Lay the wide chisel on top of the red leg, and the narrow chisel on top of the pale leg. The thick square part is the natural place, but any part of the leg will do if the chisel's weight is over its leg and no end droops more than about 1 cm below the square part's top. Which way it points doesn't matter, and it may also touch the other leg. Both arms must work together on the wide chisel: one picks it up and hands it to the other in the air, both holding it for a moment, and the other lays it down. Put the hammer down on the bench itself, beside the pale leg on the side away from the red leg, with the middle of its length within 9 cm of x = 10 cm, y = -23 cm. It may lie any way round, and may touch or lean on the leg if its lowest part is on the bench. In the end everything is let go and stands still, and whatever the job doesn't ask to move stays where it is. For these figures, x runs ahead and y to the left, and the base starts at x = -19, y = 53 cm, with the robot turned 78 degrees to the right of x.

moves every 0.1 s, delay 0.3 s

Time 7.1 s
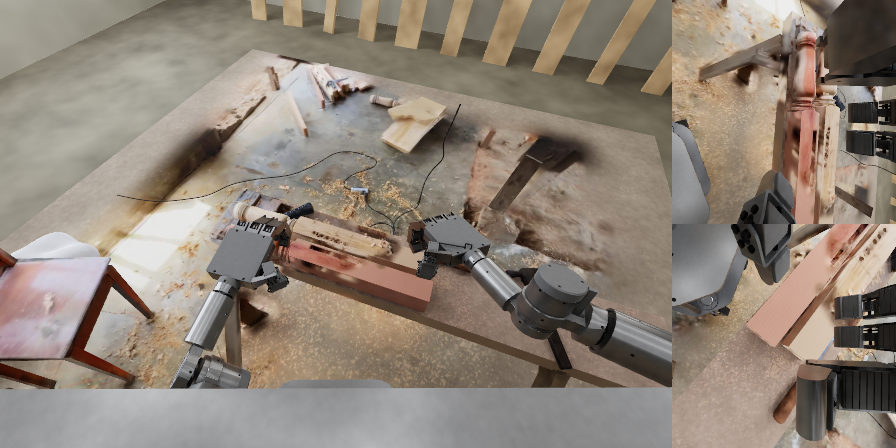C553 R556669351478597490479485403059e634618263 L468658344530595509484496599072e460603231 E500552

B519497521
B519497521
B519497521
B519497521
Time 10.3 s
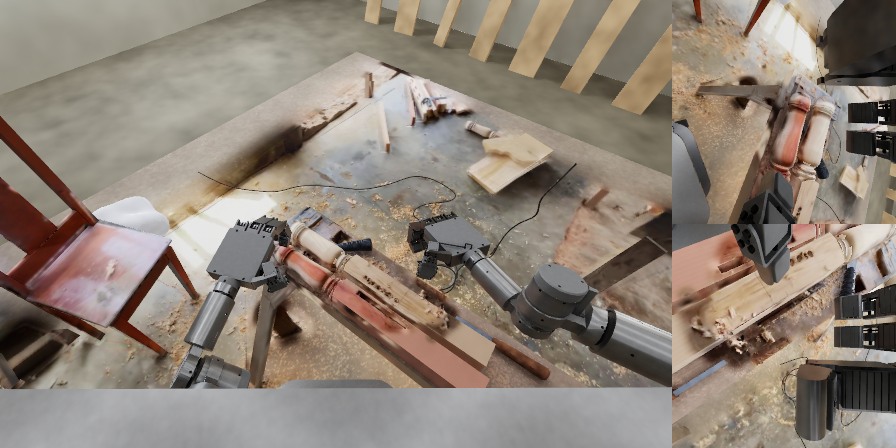C553 R558666350478597489480485403059e637615263 L470656343530595509483496598072e463601230 E500552

B519497521
B519497522
B519497522
B519497522
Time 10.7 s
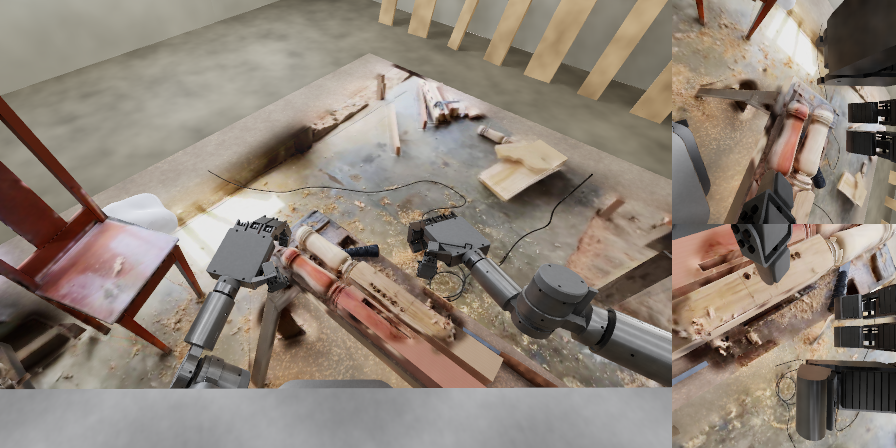C553 R553670351478597489480485403059e633619264 L466660343530595509483496598072e459605230 E500552

B519497521
B519497521
B519497521
B519496521
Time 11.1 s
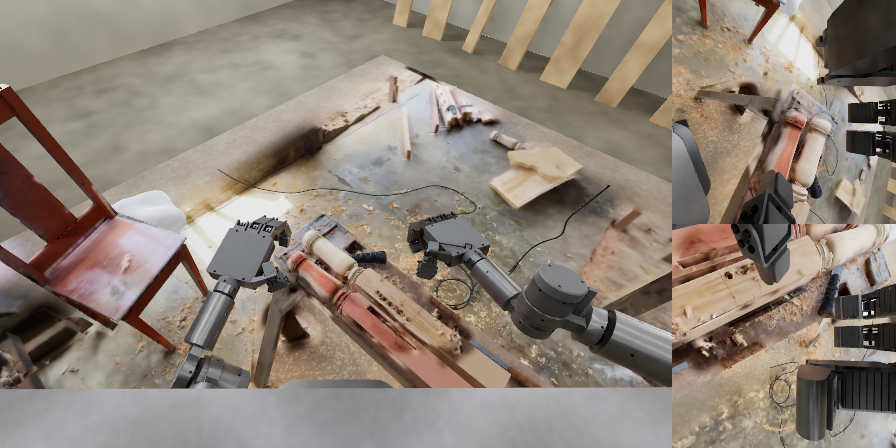C553 R555669352478597489481485403059e634618265 L467659344530595509482496598072e461604231 E500552

B519496522
B519496522
B519497522
B519497521
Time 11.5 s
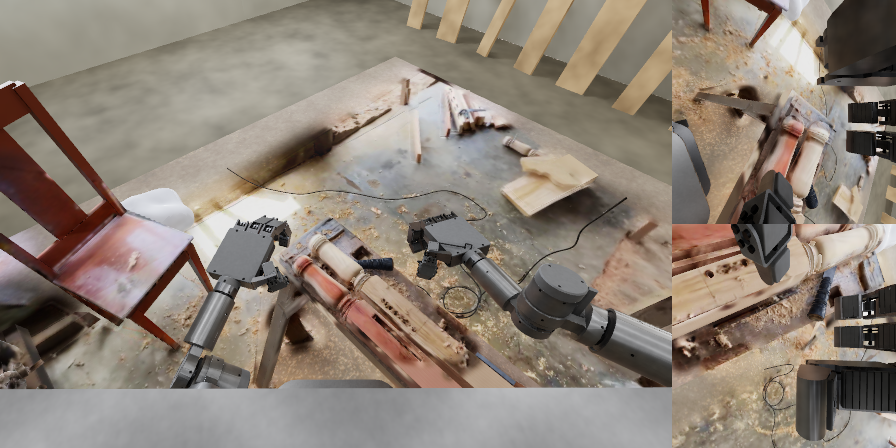C553 R555669352478597489480485403059e634618265 L467658345530595509483496599072e459603232 E500552

B519497521
B519497521
B520497522
B520497522
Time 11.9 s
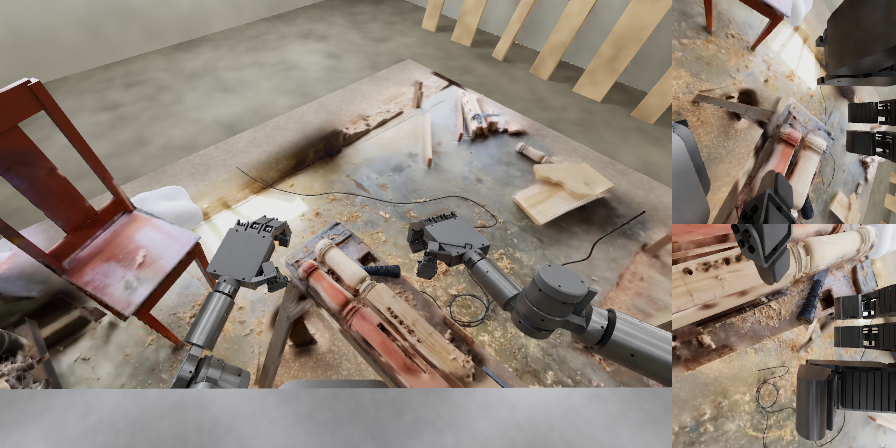C553 R556670350478597489480485403059e635619263 L468660342530595509483496598072e461605229 E500552

B519496522
B514497516
B509498510
B505499505
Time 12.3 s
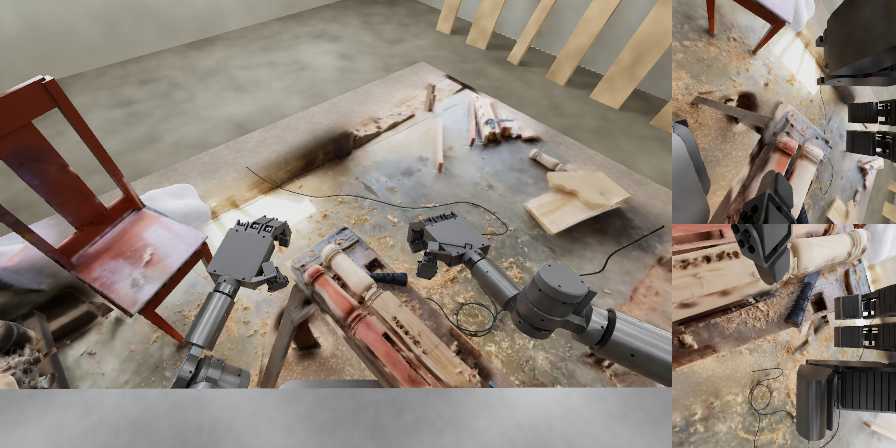C552 R552671352478597489481485403059e632620265 L465660343530595509482496598072e458605230 E500552

hold
hold
hold
hold
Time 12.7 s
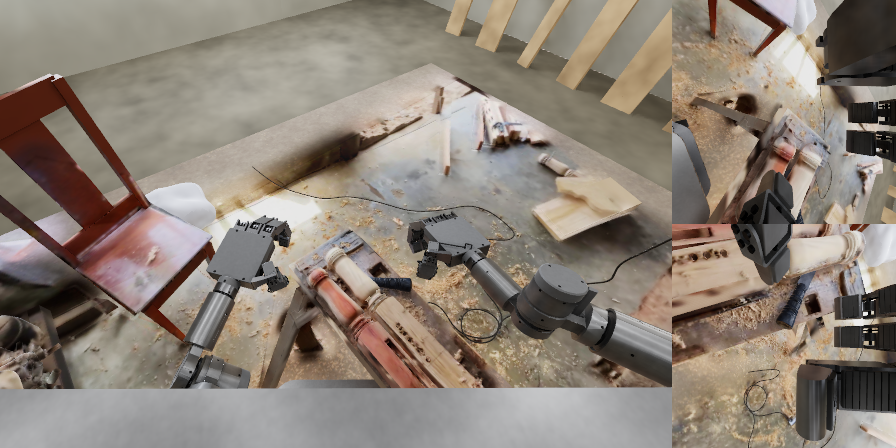C553 R553667352478597489480485403059e632616265 L465657345530595509483496598072e458602232 E500552

R498509501
R495517503499499500500
R491529505
R489538506
R488540507499499500500
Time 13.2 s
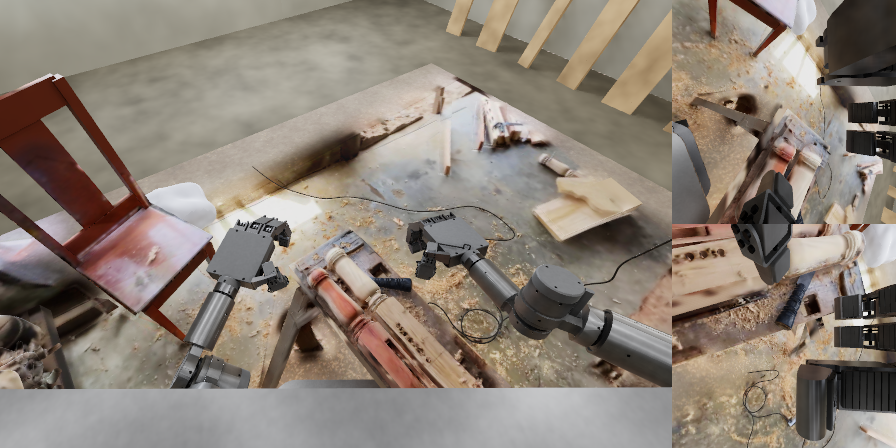C553 R552670352478597489480484403059e630618264 L465657345530595509483496598072e458602232 E500552

R487540506
R490532505
R492522503
R496511502
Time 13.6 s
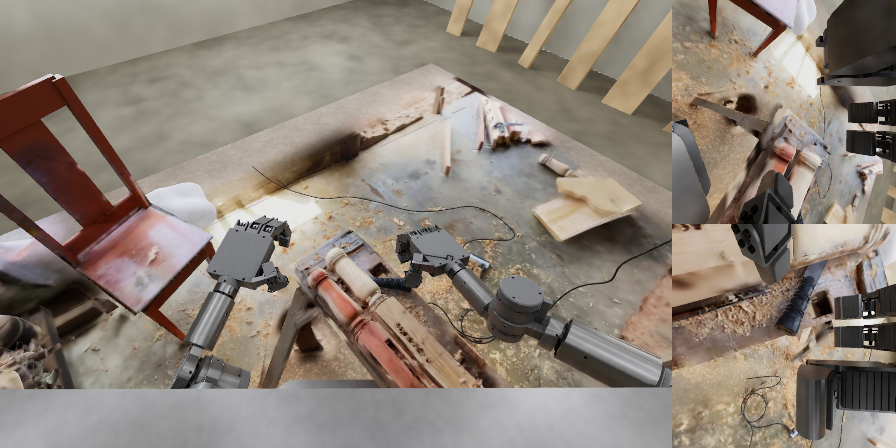C553 R548685355477597487481483403059e619622262 L465657345530595509483496598072e458602232 E500552

R499503501
hold
hold
hold
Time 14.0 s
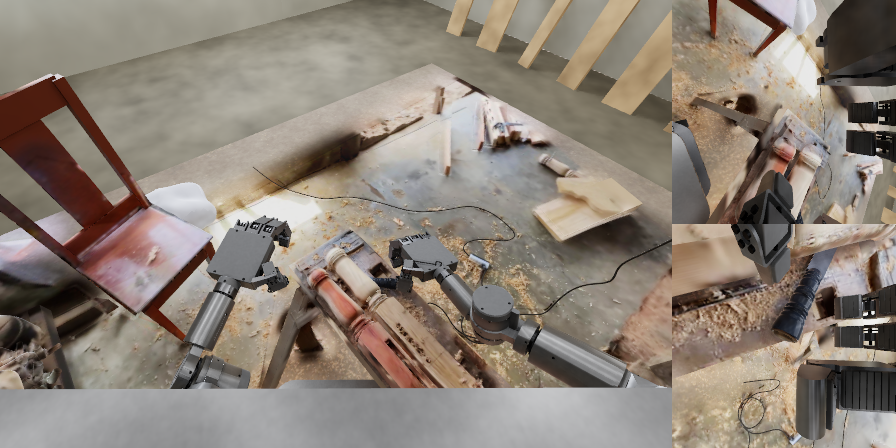C553 R545693356478597487482483403059e610625261 L465657345530595509483496598072e458602232 E500552

R500509501
R500518501
R500524502500502499500
R501528503500503498500
R500521502
R500515501
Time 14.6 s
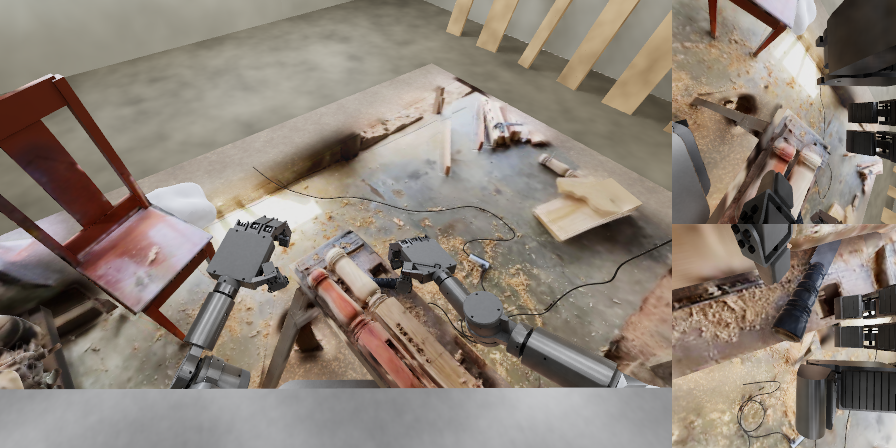C553 R546700356476596486480482404059e606625263 L465657345530595509483496598072e458602232 E500552

R500513502
R500513501
R500511501501500500494
R500510500501500500494
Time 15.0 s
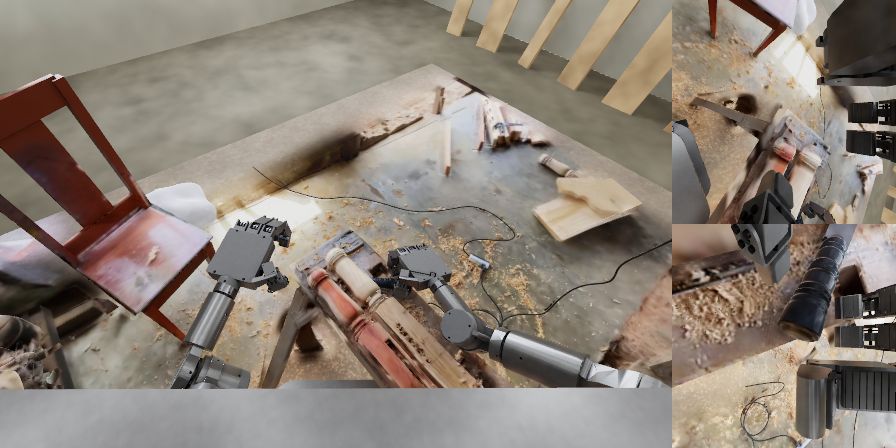C553 R546707357477596487478482404059e600623267 L465657345530595509483496598072e458602232 E500552

R500505501500500499490
R500501501500500499488
R500501499500500500476
R500501500500500500475
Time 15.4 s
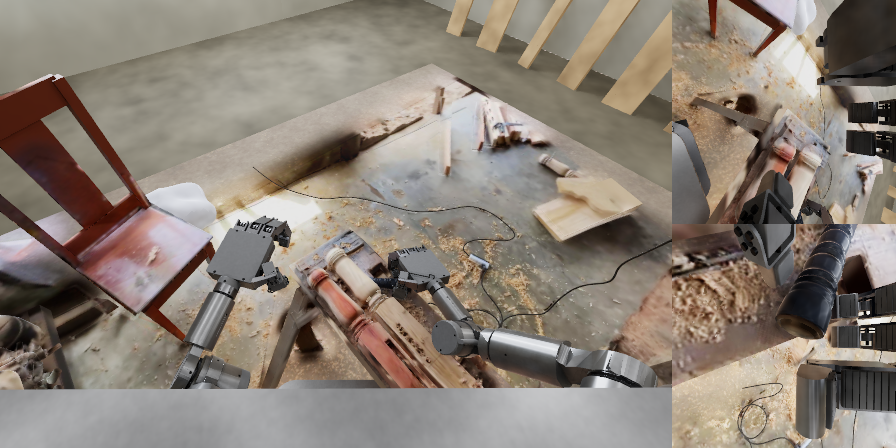C552 R546710358477597489478484404045e595621272 L465657345530595509483496598072e458602232 E500552

R500501500500500500486
R499501499500500500486
R500501499500500500486
hold
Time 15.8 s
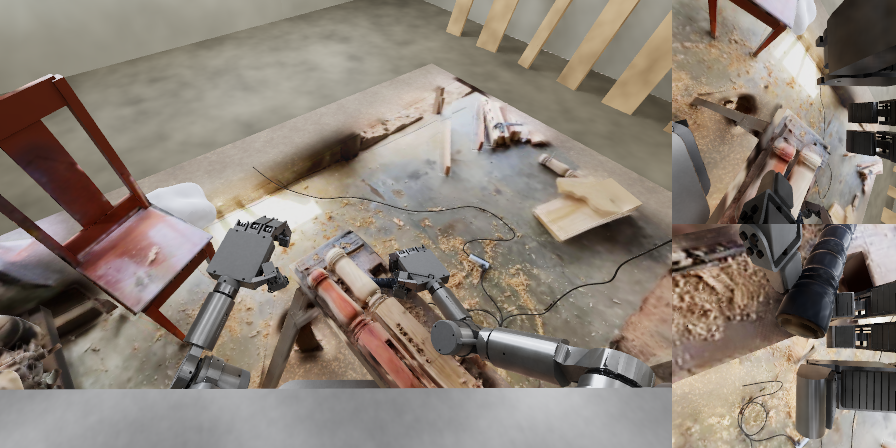C552 R546710359478597489478484404035e594620273 L465657345530595509483496598072e458602232 E500552

hold
hold
R500500500499500501493
hold
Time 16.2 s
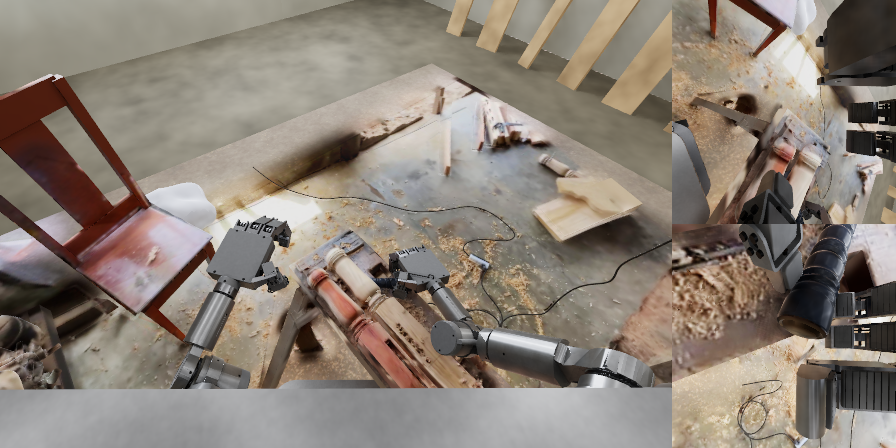C552 R546711358478597489478484404031e594620273 L465657345530595509483496598072e458602232 E500552

hold
hold
R500501500500500500506
R509501501
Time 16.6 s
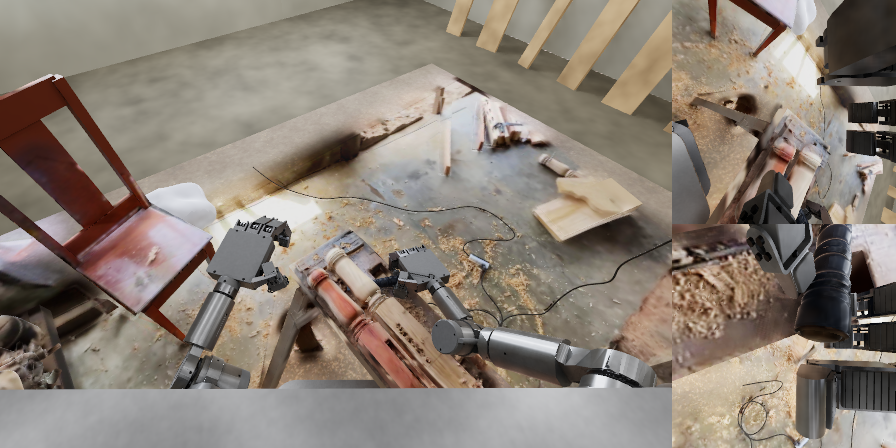C552 R546710359478597489478484404024e595620273 L465657345530595509483496598072e458602232 E500552

R519500502
R528501502
R533501503
R531496503
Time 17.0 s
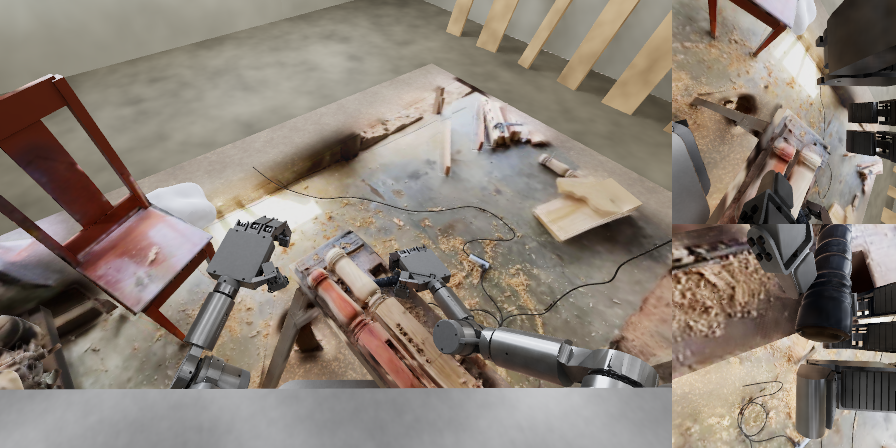C552 R547710358477597488479483404023e597621272 L465657345530595509483496598072e458602232 E500552

R528491504
R517475502
R507461501
R501452500
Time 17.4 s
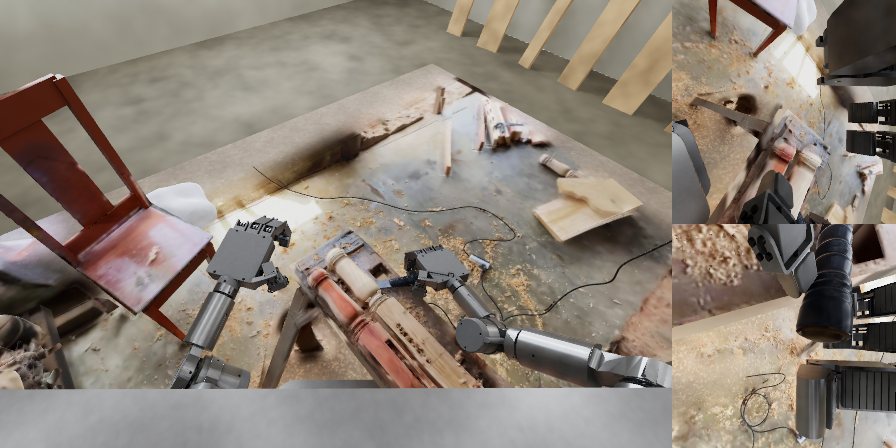C552 R560710359478597487479482404023e608622269 L465657345530595509483496598072e458602232 E500552

R499453497
R482457496497501504500
R470467493496501503500
R453479489494501502500
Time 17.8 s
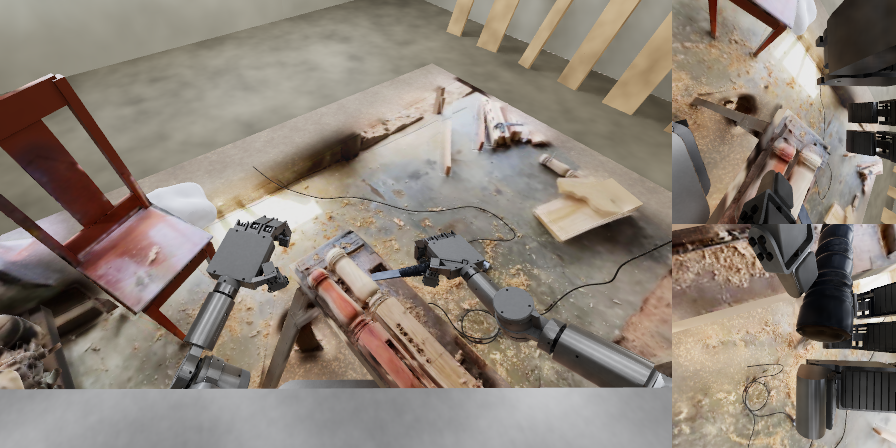C553 R563693359480597488479484404023e619623261 L465657345530595509483496598072e458602232 E500552

R442487488493501502500
R436490487493501502500
R436490488494501501500
R435490487494501501500
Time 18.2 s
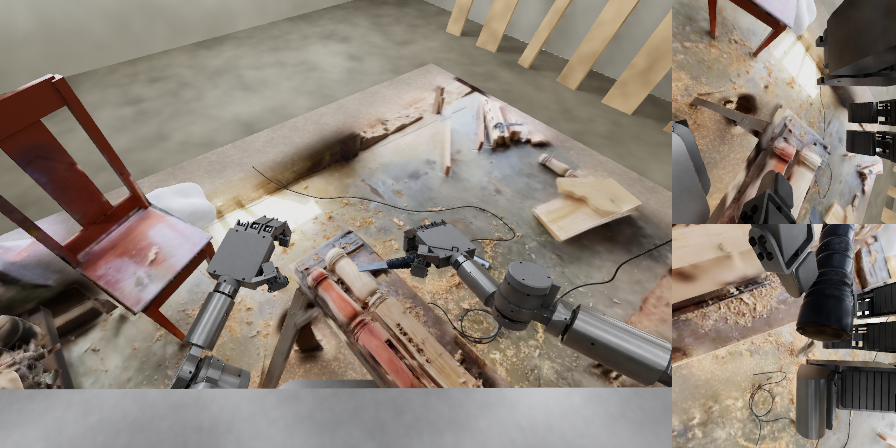C553 R549681356478596482478477405023e621619268 L465657345530595509483496598072e458602232 E500552

R434489487494500502500e443503502
R439490488494500502500e443501498
R442490488493501502500
R459493492495501500500
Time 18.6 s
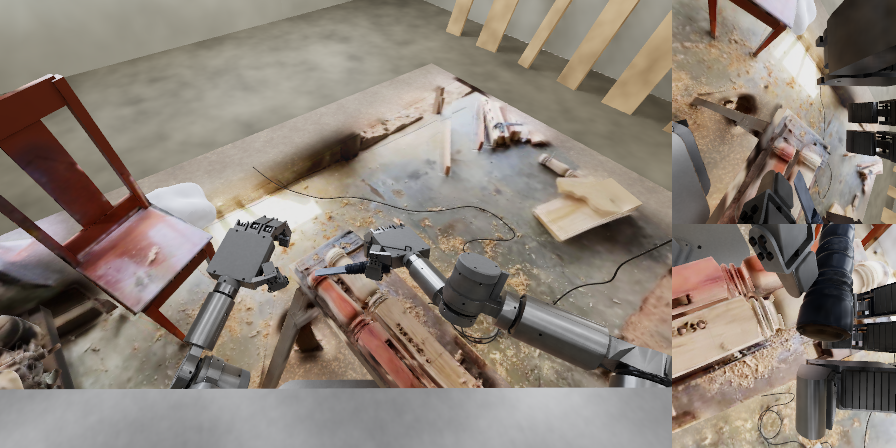C553 R522677350477594474478469408023e603620274 L465657345530595509483496598072e458602232 E500552

R470494495
R486497497e484500493
R496499499e494502493
hold
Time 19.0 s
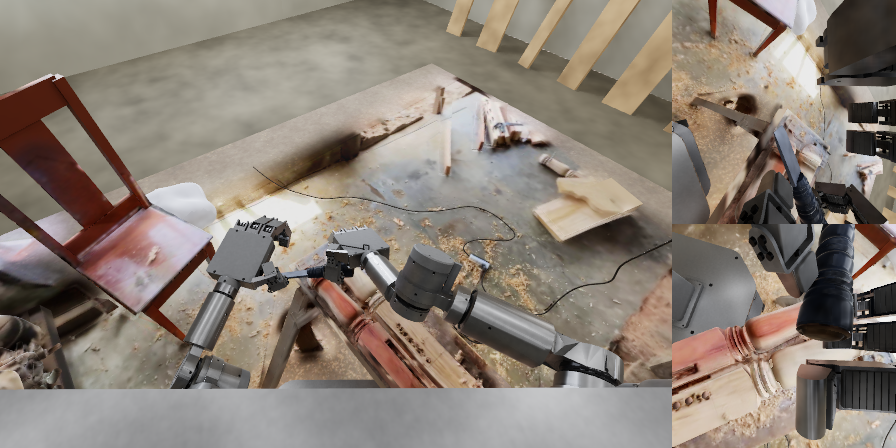C553 R501674346476591466478461411023e584618274 L465657345530595509483496598072e458602232 E500552

hold
hold
hold
B503499495
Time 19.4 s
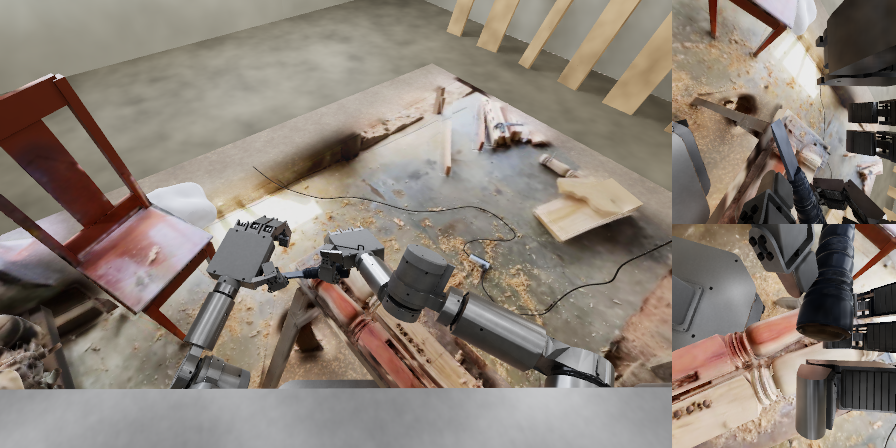C553 R499674345476591466477461411023e581618273 L465657345530595509483496598072e458602232 E500552

B505498489
B507498484
B508497482
B508497480
B508497480
B508497479
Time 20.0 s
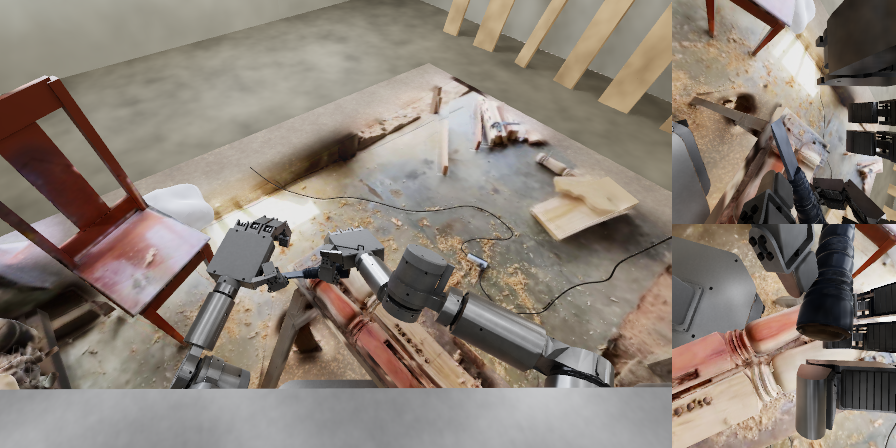C553 R500674345476591466477461411023e581618272 L466657345530595509484496599072e458602232 E500552

B508498479
B508498479
B508498479
B508497479
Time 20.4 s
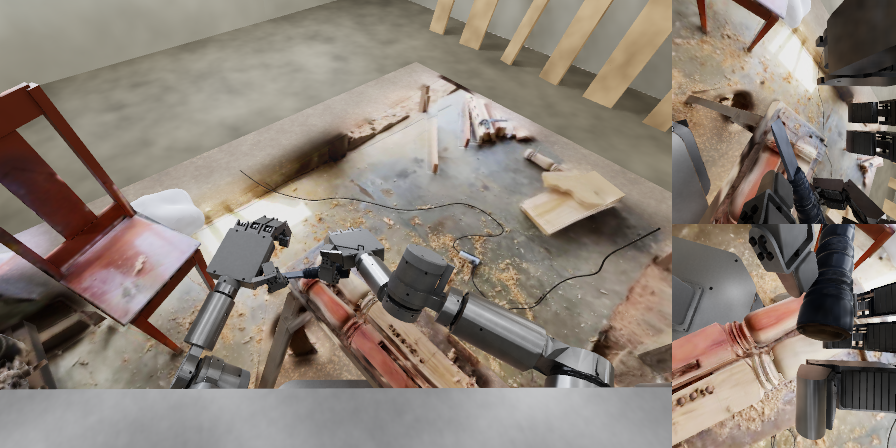C552 R498675345476591466477461411023e579620273 L464658345530595509483496599072e456604232 E500552

B508497479
B508497479
B508498479
B508498479
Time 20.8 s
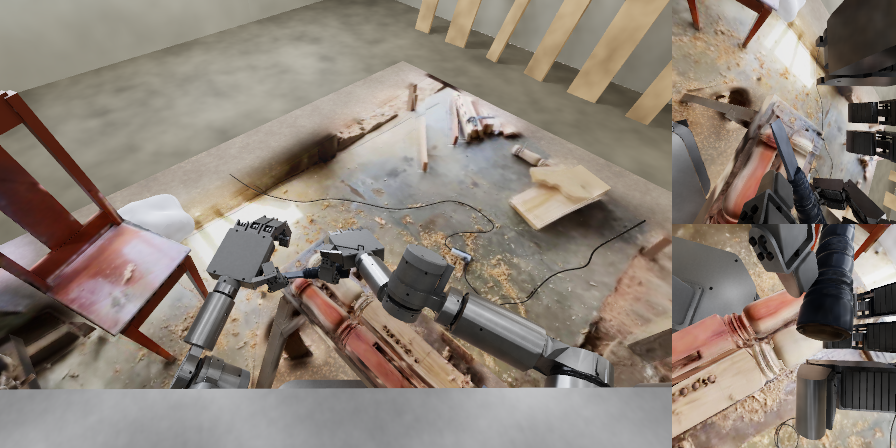C552 R499673347476591466477461411023e581617274 L465656346530595509483496598072e458601233 E500552

B508498479
B508497479
B508497479
B508497479
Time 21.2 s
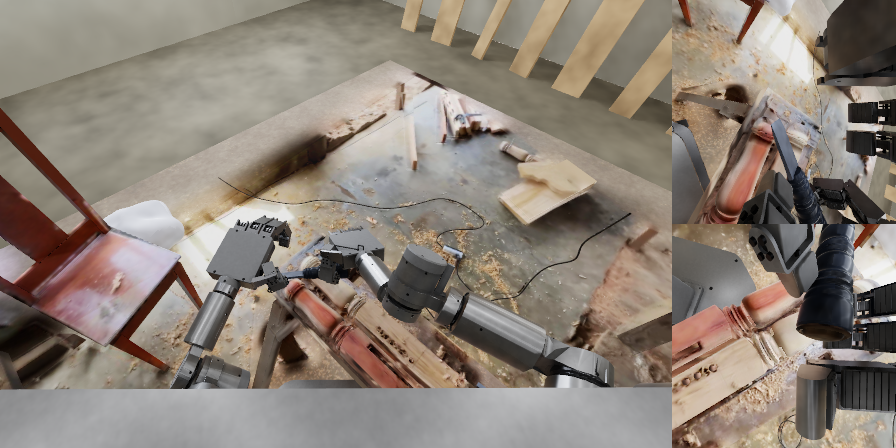C552 R504675343476591466477461411023e586619270 L470658342530595509483496598072e463603229 E500552

B508498479
B508498479
B508498479
B508498479
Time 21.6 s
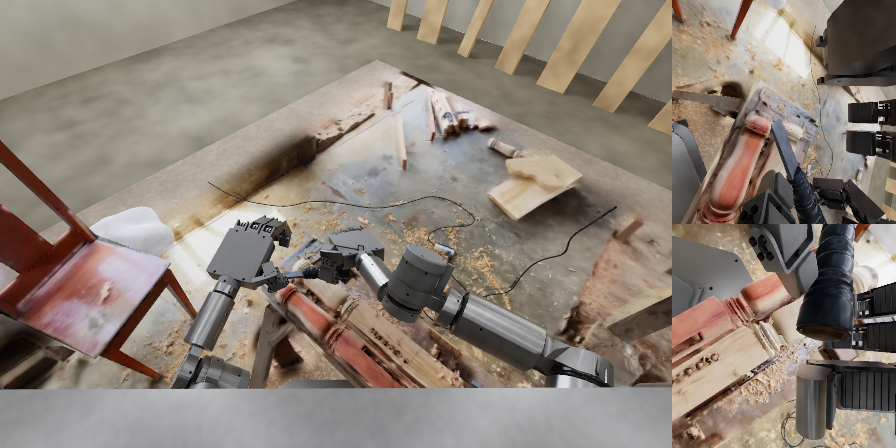C552 R504675343476591466477461411023e586619270 L470658342530595509483496598072e463603229 E500552

B508498479
B508498479
B508498479
B508497479
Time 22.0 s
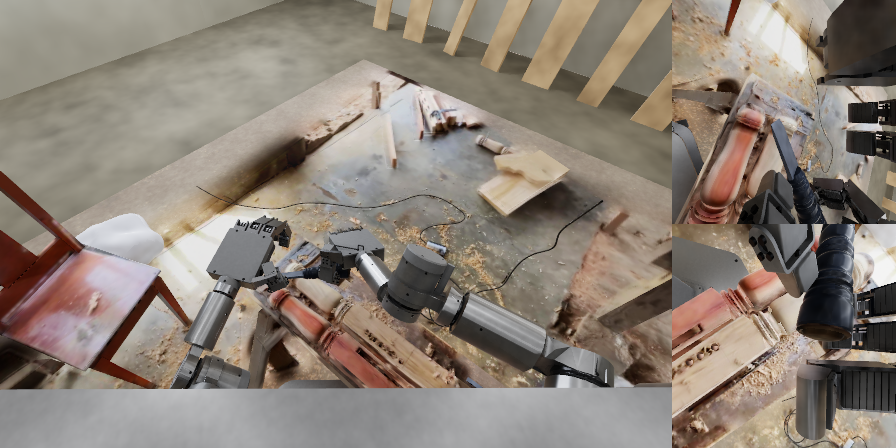C552 R499676343475591466476461411023e580620270 L465659343530595509484496599072e456604231 E500552

B509497479
B509497480
B509498480
B508498479
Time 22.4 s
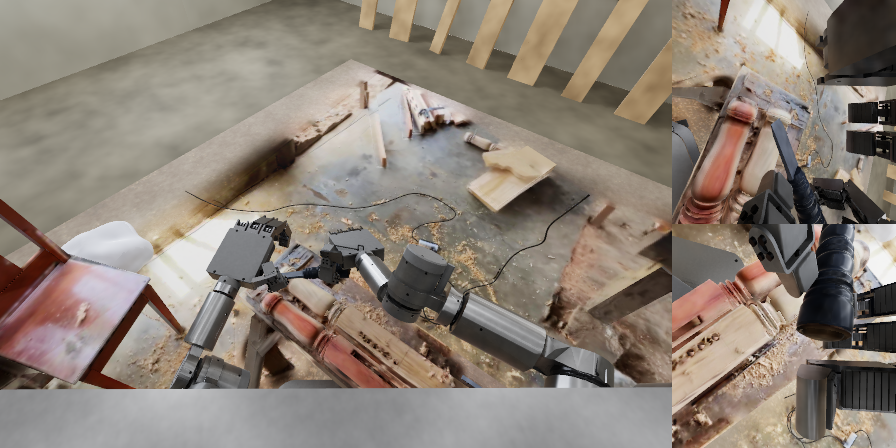C553 R501677344475591466476461411023e581622270 L467661344530595509484496599072e458606231 E500552

B508498479
B508498479
B508498479
B508498479
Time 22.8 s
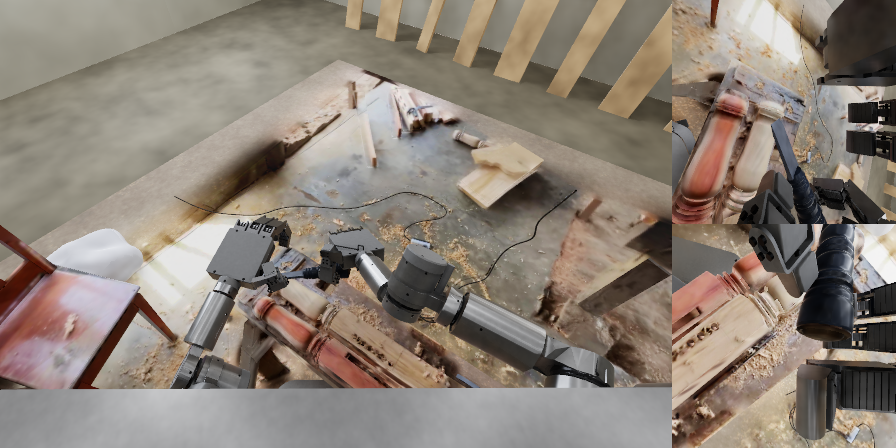C552 R502673345476591466476461411023e583618272 L468656345530595509484496599072e460602232 E500552

B506499485
B504499490
B503500495
hold
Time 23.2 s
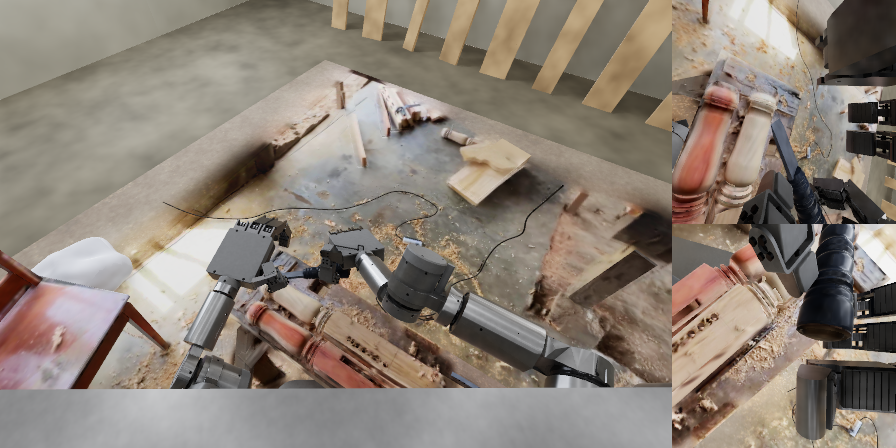C551 R501673346476591466477461411022e582618273 L467657345530595509483496598072e459602232 E500552

hold
hold
hold
L506504502497501499500
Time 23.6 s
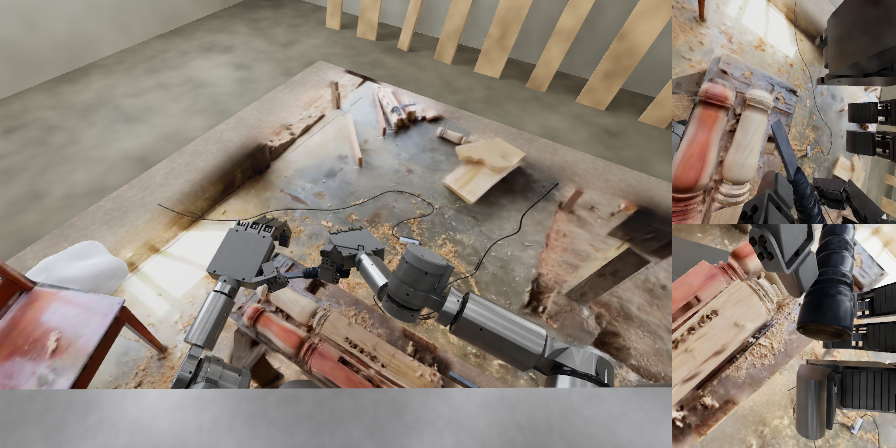C551 R500673345476591466477461411022e582618273 L466657345530595509483496598072e459602232 E500552

L512508504494502499500
L519513506490502499500
L523517508487503498500e491509505
L519513507489503499500e487514502
L513511505492502500500
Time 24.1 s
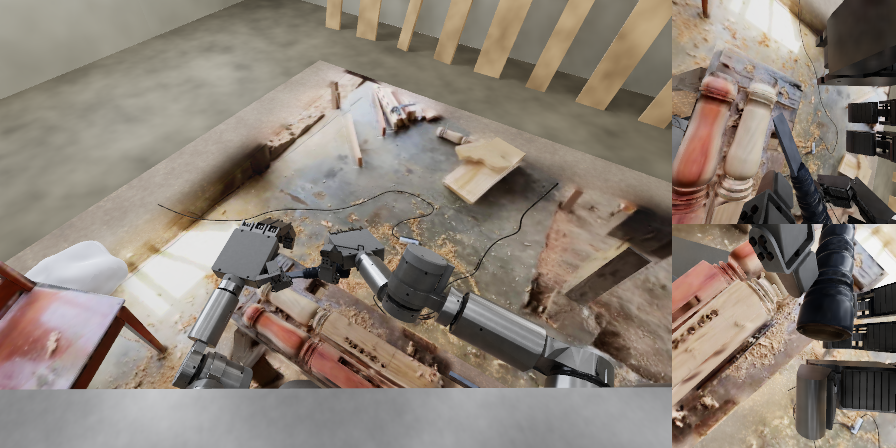C551 R500673345476591466477461411022e582618273 L470660345531595502484503599072e459602233 E500552

L507506503496501500500
Le496504499
Le496504498
hold
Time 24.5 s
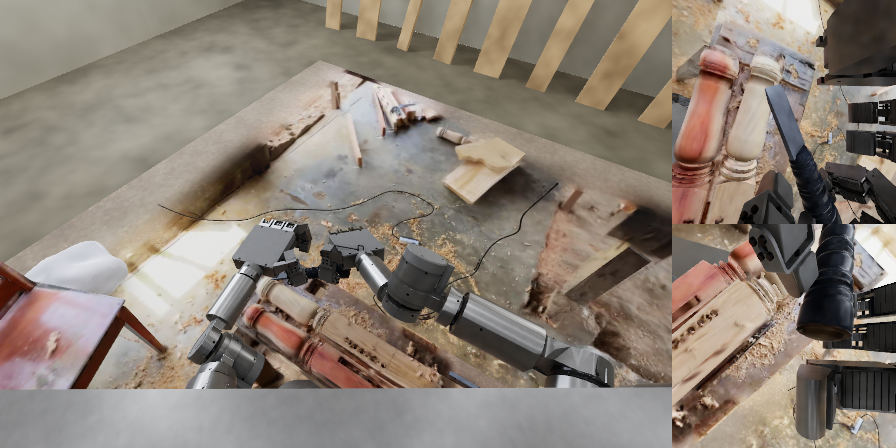C551 R500673345476591466477461411022e582618273 L477664348534593488488517598072e457604235 E500552

hold
hold
L504506500500500499493
L508511500500500499493
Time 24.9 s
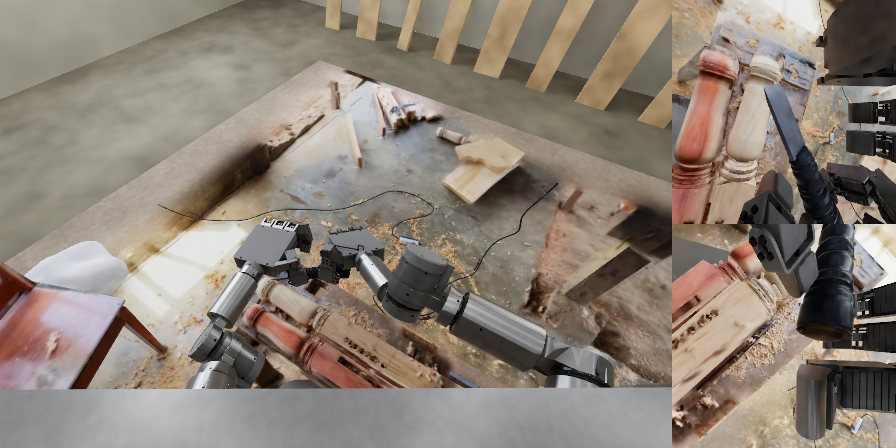C551 R500673345476591466477461411022e582618273 L477665348533593487488518598072e456605236 E500552

L511513501500499498493
L513514502500499498495e491509504
L512514502500500498493e488511504
L510515500
L508511500
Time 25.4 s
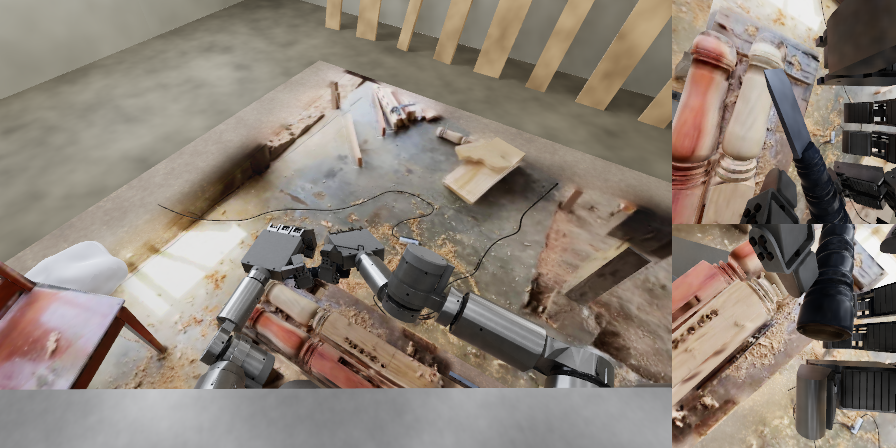C551 R500673345476591466477461411022e582618273 L481669348535593487488518598061e456605238 E500552

L506510500
L506509500e493506503
L506509499e492507502
L504506499500500499484
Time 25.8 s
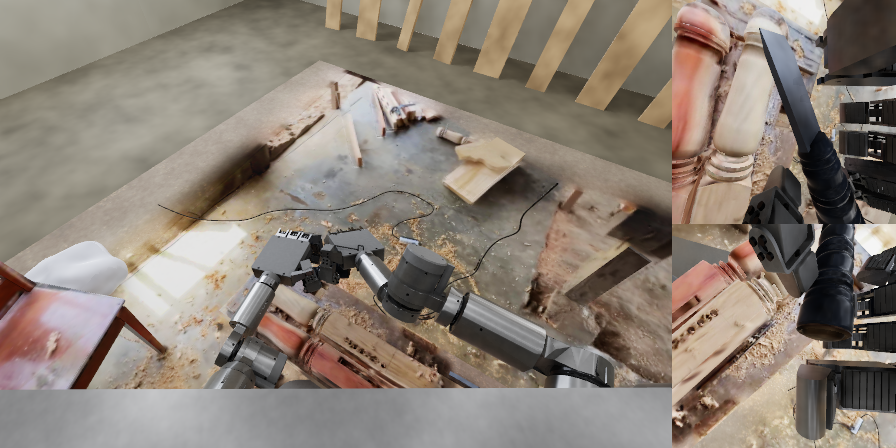C551 R500673345476591466477461411022e582618273 L485675348535593487489518598055e453607240 E500552

L501502500500500499484
L499500500500500500507
hold
hold
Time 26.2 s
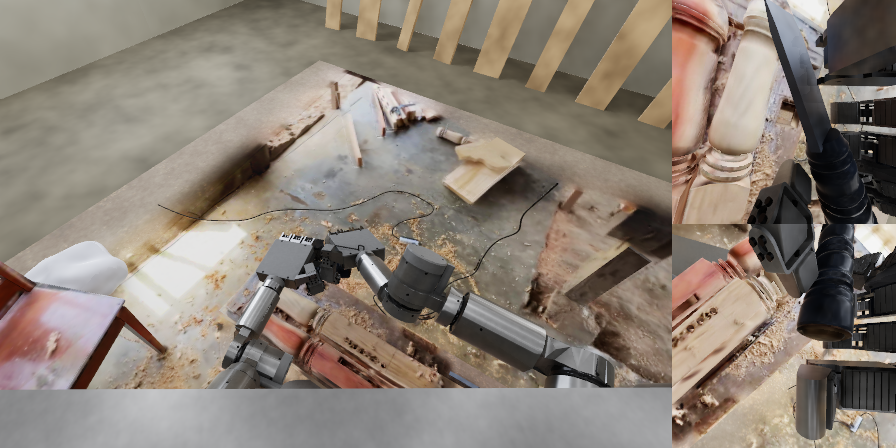C551 R501674346476591466477461411022e582618273 L487678348537592487488518598036e452609242 E500552

hold
L500500500500500500468
L500500500500500500468
hold
L500500500500500500507
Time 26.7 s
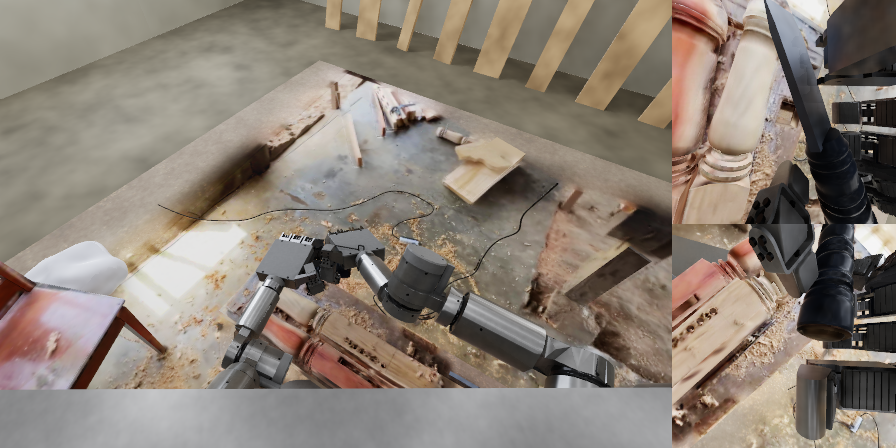C551 R501673346476591466477461411022e582618273 L487678348537592487488518598026e451609242 E500552

hold
L500500500500500500506
L500500500500500500507
L500501500500500500506
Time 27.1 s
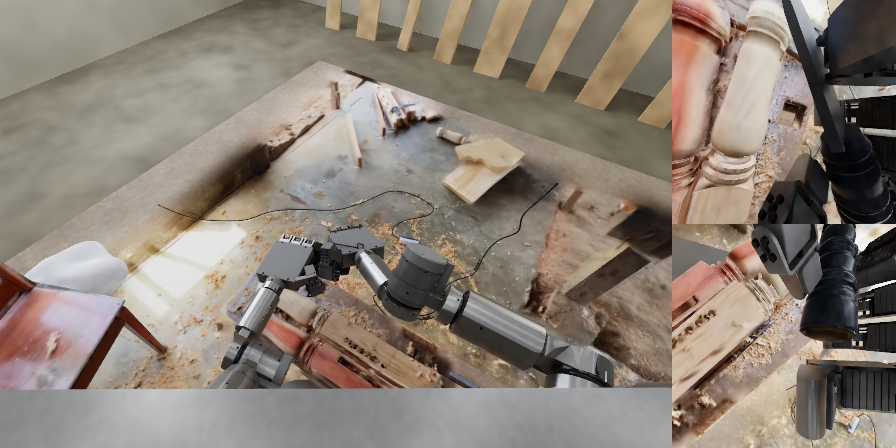C551 R500672346476591467478462410020e582617273 L486679348535593486488519598005e451609241 E500552

hold
L500500500500500500505
L500500500500500500507
L500500500500500500505
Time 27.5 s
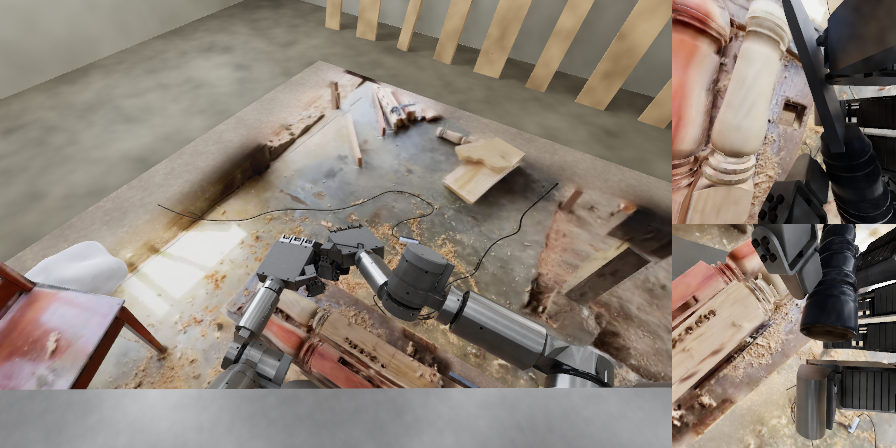C551 R500672346476591467478462410020e582617273 L486679348535593486488519598005e451609241 E500552

hold
L500501500500500500505
L500501500500500500506
L500500500500500500505
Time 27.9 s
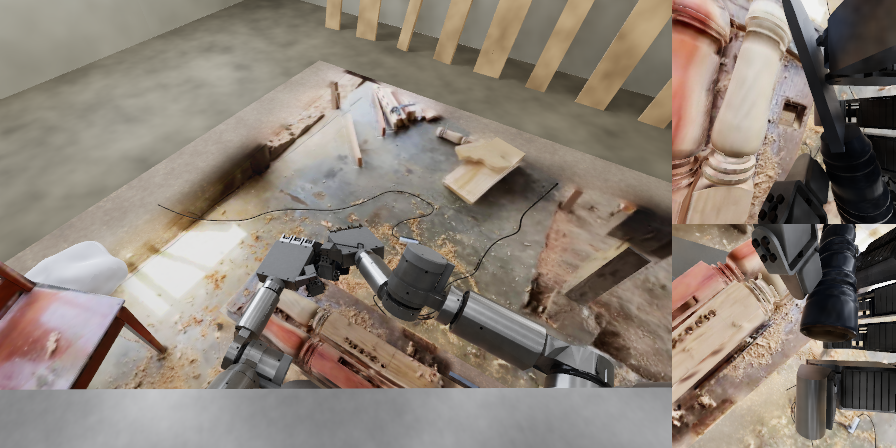C551 R500672346476591467478462410020e582617273 L486679348535593486488519598005e451609241 E500552

L500500500500500500505
L500500500500500500540
L500500500500500500540
L500501500500500500521
L500501500500500500507
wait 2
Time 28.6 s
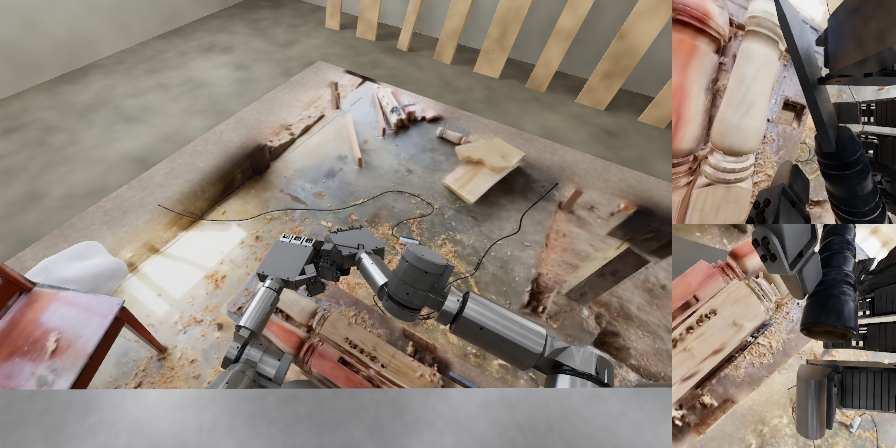C551 R500673345476591466477461411020e582618273 L487679348536593487488518598040e451609241 E500552

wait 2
L499496501
L497493501
L496492501
L496492502
